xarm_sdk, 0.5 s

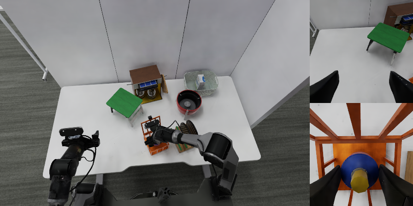R 246 -7 59, 25 9 -96, 34 -94 0, 57. L 210 294 286, 78 -5 -62, -6 -100 1, 79. Camera -97 25 1035, 51 -4 -86, -6 -100 0
right.set_servo_cartesian([245.9, -7.1, 59.3, 179.7, -15.5, 20.0])
right.set_gripper_position(489)
left.set_servo_cartesian([210.1, 294.3, 285.9, 179.3, -51.5, -2.7])
left.set_gripper_position(673)

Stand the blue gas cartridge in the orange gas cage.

right.set_servo_cartesian([246.9, -7.4, 42.3, 179.8, -15.6, 20.0])
right.set_gripper_position(136)
left.set_gripper_position(685)
